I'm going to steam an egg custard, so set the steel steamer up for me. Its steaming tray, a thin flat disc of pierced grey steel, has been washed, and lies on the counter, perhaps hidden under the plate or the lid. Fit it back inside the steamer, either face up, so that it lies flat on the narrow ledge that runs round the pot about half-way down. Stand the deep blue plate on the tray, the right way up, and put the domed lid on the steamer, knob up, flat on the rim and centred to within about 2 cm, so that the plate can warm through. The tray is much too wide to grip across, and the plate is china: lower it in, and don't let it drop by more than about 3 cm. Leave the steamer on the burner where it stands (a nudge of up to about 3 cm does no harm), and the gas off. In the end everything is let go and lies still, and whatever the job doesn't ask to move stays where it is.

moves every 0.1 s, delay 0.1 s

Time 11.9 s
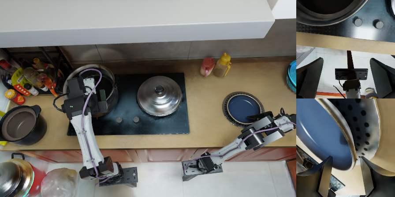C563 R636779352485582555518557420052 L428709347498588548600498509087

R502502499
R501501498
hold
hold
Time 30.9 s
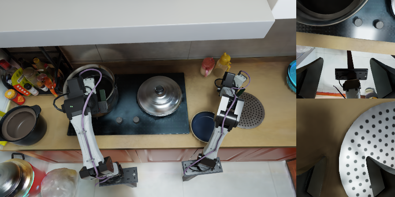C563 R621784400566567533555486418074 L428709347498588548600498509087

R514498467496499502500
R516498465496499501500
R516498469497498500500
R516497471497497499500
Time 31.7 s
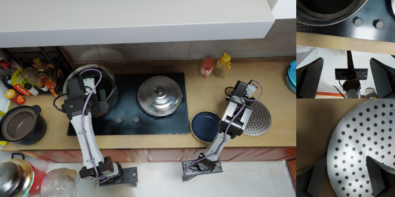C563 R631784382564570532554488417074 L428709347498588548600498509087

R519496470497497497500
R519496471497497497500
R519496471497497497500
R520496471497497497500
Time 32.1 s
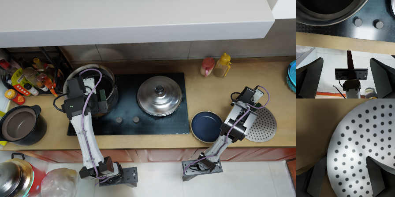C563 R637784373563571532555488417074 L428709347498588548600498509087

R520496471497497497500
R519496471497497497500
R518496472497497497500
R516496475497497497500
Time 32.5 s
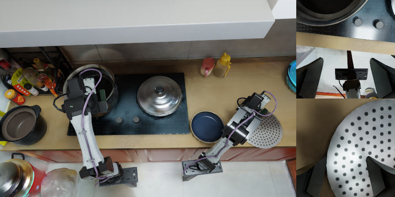C563 R643784365563571532555489417075 L428709347498588548600498509087

R514495479497497497500
R509495486496498496500
R508495488496498496500
R507495488496498496500
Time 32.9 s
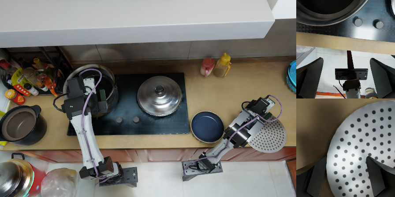C563 R646784359563571533555489417075 L428709347498588548600498509087

R509495486496499497500
R509495485496499497500
R509495485496499497500
R508495486497499497500
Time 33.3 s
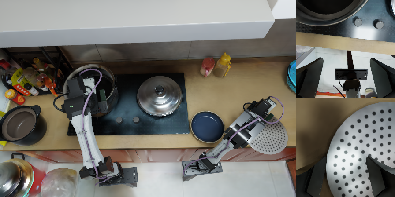C563 R648784357562571533556489418075 L428709347498588548600498509087

R507495488497500497500
R506495490496500496500
R505495492496500496500
R504495493496500496500
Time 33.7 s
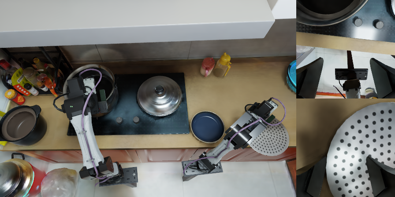C563 R649784355562571534556489418075 L428709347498588548600498509087

R504495493496500496500
R504495493496500496500
R504495493496500496500
R504495493496500496500
R504495493496500496500
R504495493496500496500
R504495493496500496500
R504495493496500496500
R504495493496500496500
R504495493496500496500
R501476498496500496487
R498458503496500497487
R501448497499502499492
R509440494504504499500
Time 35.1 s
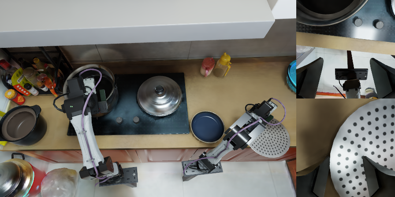C563 R646784352559575529557488419062 L428709347498588548600498509087

R519439490513508499500
R525442485520511500500
R524449484524513502500
R521453488526512503500
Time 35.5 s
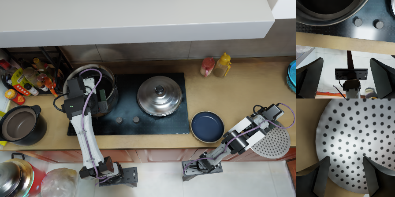C563 R647779341553582523548493413062 L428709347498588548600498509087

R519454494528511502500
R520453496529511501500
R520453496529512499500
R520455495529512498500
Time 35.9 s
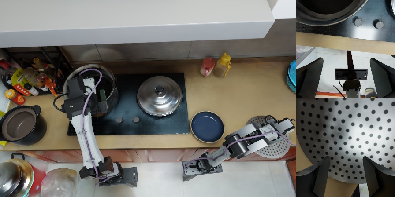C563 R647779329544586527531514406062 L428709347498588548600498509087

R519458495528512498500
R516461494528511498500
R513465493527511498500
R510468492527511498500
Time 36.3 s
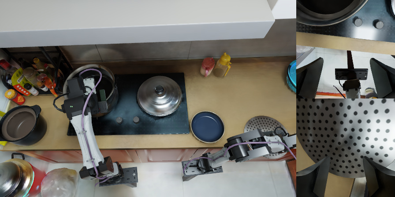C563 R649777320541583537510536407062 L428709347498588548600498509087

R509469491527511497500
R511468491527511496500
R512467491526511495500
R514467490526511494500
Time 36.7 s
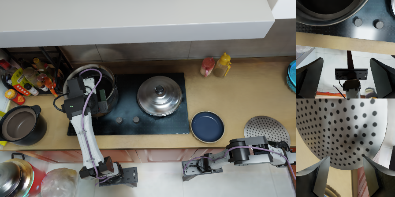C563 R645778311539580546488554417062 L428709347498588548600498509087

R513468489525511493500
R513469488525511492500
R513470489524510491500
R515470491521508490500
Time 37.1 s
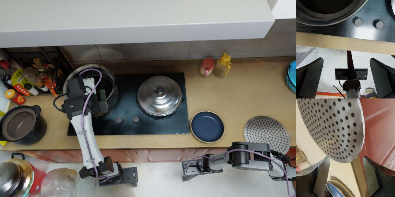C563 R643777304542572555469568434062 L428709347498588548600498509087

R516471493518506489500
R518474499513503488500
R516476499511502488500
R515478499509501488500
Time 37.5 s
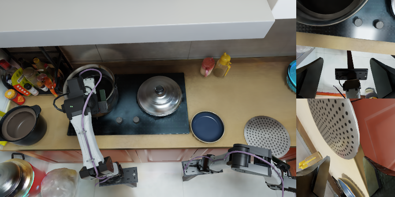C563 R642775299547565560461576449062 L428709347498588548600498509087

R515478496509502488500
R515478495508502488500
R515479495508502488500
R515479495508501488500
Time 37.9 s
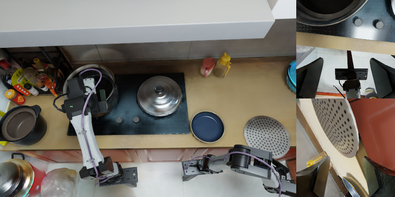C563 R640774297549560563458580457062 L428709347498588548600498509087

R515479497506500488500
R516479500504499488500
R516479502502498488500
R517480502502498488500
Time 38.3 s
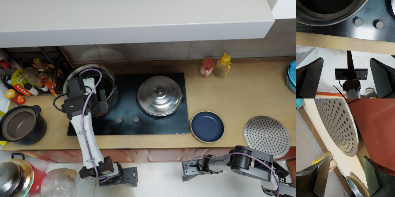C563 R640774296551558564455581462062 L428709347498588548600498509087

R517480501501497487500
R517480501501497487500
R516482501500498488500
R514485499499498490500
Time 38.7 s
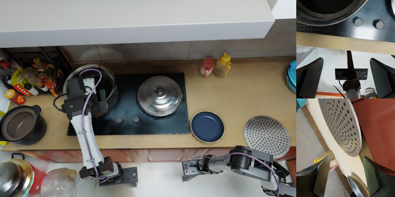C563 R641773296552555565458583464062 L428709347498588548600498509087

R512488498498499492500
R509490498498499494500
R507492499498500496500
R504495499
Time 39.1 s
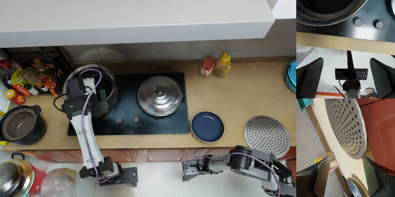C563 R643771296555551566464586464062 L428709347498588548600498509087

R501496500
R501497500
hold
hold
